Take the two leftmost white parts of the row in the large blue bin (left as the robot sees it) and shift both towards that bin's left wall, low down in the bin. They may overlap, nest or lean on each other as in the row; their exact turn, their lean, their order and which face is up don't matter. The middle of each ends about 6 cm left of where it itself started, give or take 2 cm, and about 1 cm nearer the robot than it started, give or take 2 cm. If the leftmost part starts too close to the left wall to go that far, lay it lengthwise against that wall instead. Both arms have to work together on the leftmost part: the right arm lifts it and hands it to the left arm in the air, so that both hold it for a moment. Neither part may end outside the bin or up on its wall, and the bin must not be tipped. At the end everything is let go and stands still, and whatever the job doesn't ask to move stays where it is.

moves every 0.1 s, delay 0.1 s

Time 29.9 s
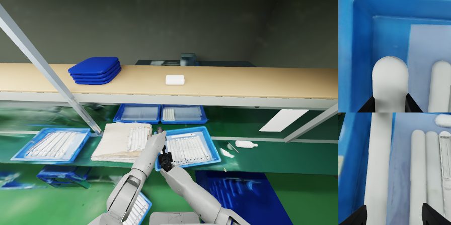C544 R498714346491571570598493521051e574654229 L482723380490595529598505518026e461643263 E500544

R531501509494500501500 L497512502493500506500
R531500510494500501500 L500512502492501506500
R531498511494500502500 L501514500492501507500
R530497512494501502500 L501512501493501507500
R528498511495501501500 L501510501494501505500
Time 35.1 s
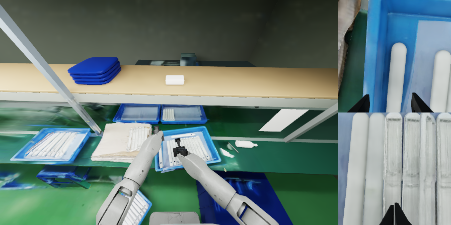C544 R519721356490584553598500518001e585651241 L475707373496592540598496521039e448648247 E500544

R483514506496502500505e484496519 L479482484509499493500e458501470
R480512505497501500505e485495518 L474486485508499495500
R483511506498501499505 L475487487507499496500
R488511505498501499505 L483489487506499496500
R488506503499500500505 L489492490504499497500
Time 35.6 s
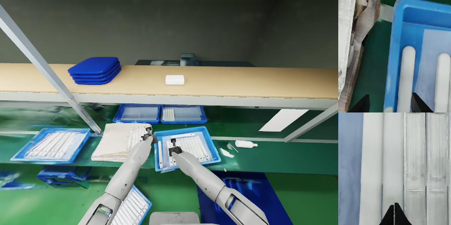C544 R512728358492587549599500516001e578650246 L465701367502586551597485521039e434649237 E500544

R490505502500500500505 L494495493503500497500e478494492
R491506500500500500505 L496496495e478493497
R492507498500500500505 L492495497502500500500
R491505498500500500505 L489493501
R492504499500500500505 L495494499502500499500
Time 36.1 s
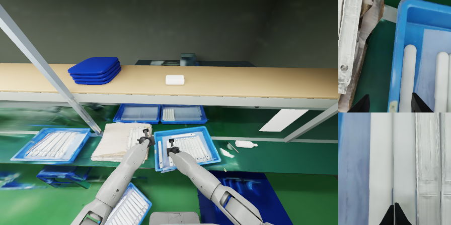C544 R509731358492587549599501516001e574650248 L463699365504584554596482521039e427647233 E500544

R493504500500500500505 L498496497e487495497
R493503500500500500505 L497498495501500498500e486494497
R494502500500500500505 L494497498
R496501500501499500505 L494496501
R498500500501499499505 L499498500
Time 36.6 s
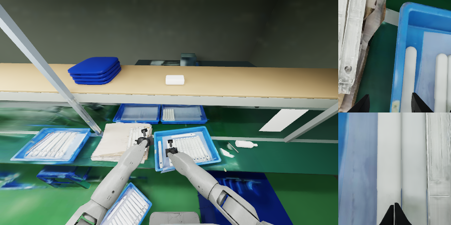C544 R506732358491587549599501516001e571650248 L461698364506583555596480521039e423646232 E500544

R500499500500500499505
R501499500500500500505 L502499500
R501499500500500500505
R501499500500500500505
R500499500500500500505
R500499500500500500505
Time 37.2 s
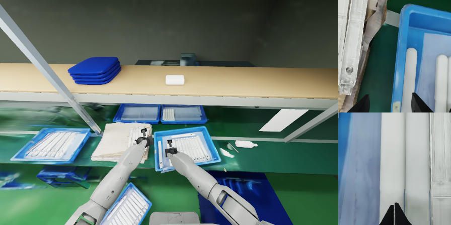C544 R506732358491587549599501516001e571650249 L461698364506583555596479521039e423646232 E500544

R500499500500500500505
R500499500500500500505
R501499500500500500505
R501499500500500500505
R500500500500500500505
R499499500500500500505
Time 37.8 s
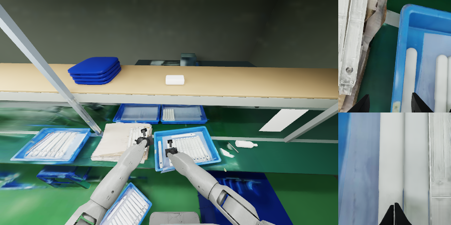C544 R506732358491587549599501516001e571649249 L461698364506583555596479521039e423646232 E500544

R499499500500500500505
R500507497500501500505
R501516493500502500505
R501517491499501499505
R499513493499500500505
R498510496500499500505
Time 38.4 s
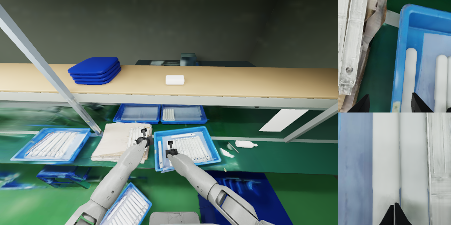C544 R507737356492587549599500514001e570649249 L461698364506583555596479521039e423646232 E500544

R499509497500499500505
R492506495500500499505
R484504492500500500505
R477503490499499500505
R474504488499499500505
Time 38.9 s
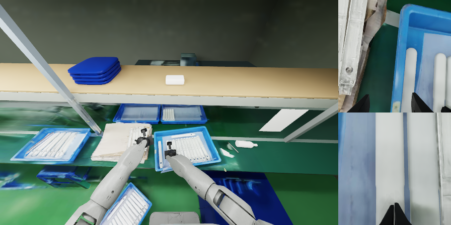C544 R502738356493586551599500514001e567649249 L461698364506583555596479521039e423646232 E500544

R475503489499499500505
R475503489499499501505
R477503490498499501505
R481503491498500500505
R484503491499499500505
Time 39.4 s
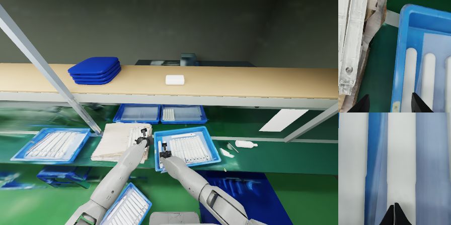C544 R492738353493586550599500514001e561649248 L461698364506583555596479521039e423646232 E500544

R491494495499499500505
R500485500499500500505
R503486502500500500505
R504495502500500500505
R503501499500500500505
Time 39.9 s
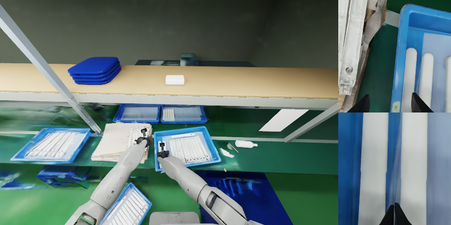C544 R490735352492586550599500515001e560649248 L461698364506583555596479521039e423646232 E500544

R502501499500500500505
R501501499500500500505
R501500499500500500505
R500500500500500500505
R500500500500500500505
R505500502500501500505
R510501505500502500505
R514502507500502500505
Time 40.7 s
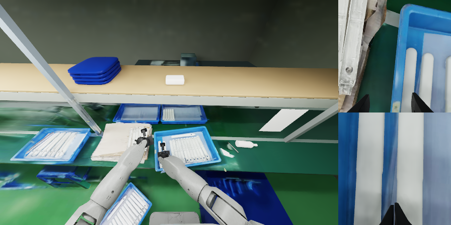C544 R492735353493586550599500514001e560649248 L461698364506583555596479521039e423646232 E500544

R515503507499502500505
R510506503499502500505
R504507500500501500505
R499508498500500500505
R499508498500500500505
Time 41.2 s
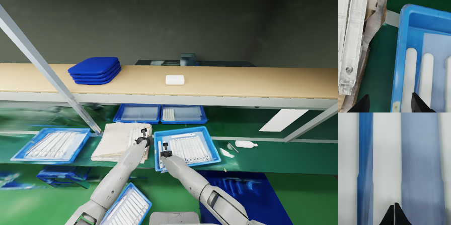C544 R496738354494587549599500511001e561649248 L461698364506583555596479521039e423646232 E500544

R493506496500500500505
R488504494499500499505
R484504491499499499505
R481503490499499501505e493497503
R485503491499499501505e497497503
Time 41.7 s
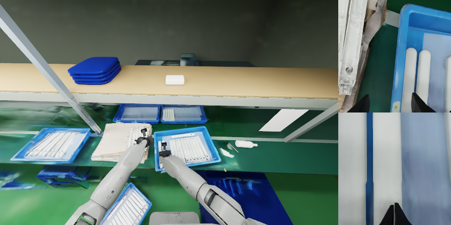C544 R490738353494586551599500511001e558648250 L461698364506583555596479521039e423646232 E500544

R497494497498499500505
R504485502498500500505
R505487502500500500505
R502494501500500500505
R501500498499500500505
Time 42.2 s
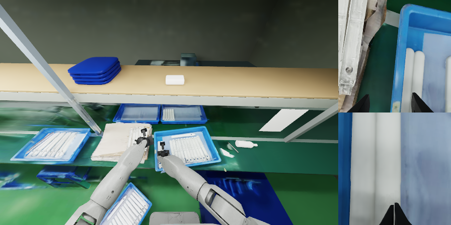C544 R490734354493586550599501512001e559648250 L461698364506583555596479521039e423646232 E500544

R500501498499500500505
R500500498500500500505
R500500498500500500505
R500500499500500500505
R500500500500500500505
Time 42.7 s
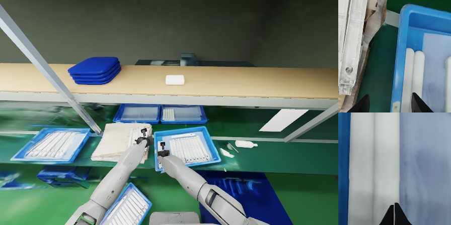C544 R490735353493587550599501512001e560649249 L461698364506583555596479521039e423646232 E500544

R500499500500500500505
R500499500500500500505
R500480500500500500540
R501462500500500500540
R502450499502499501540
R508452497502497501526
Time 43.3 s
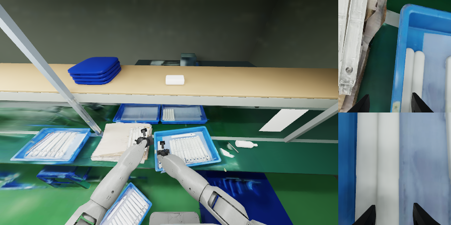C544 R490723353494586550599500513046e564650247 L461698364506583555596479521039e423646232 E500544

R514454494502496501514
R518456493502496500500e521506480
R519455493503496500500e518505480
R515454492503496500500
R505472492502497500500
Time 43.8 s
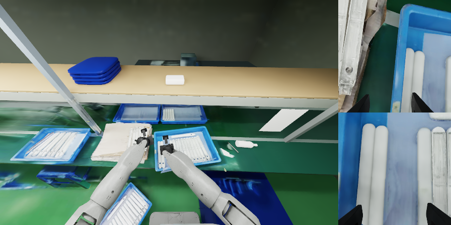C544 R497700351489584553598500520059e573652240 L461698364506583555596479521039e423646232 E500544

R503490497
R502501499
hold
hold
hold
